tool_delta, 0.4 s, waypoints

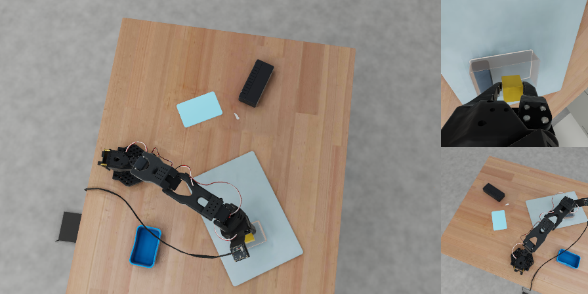R 68 1243 70, 35 91 -22, 90 -27 33, 24. Camera 1292, 0 97 23, 100 0 0

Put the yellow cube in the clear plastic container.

R504494512499499500483
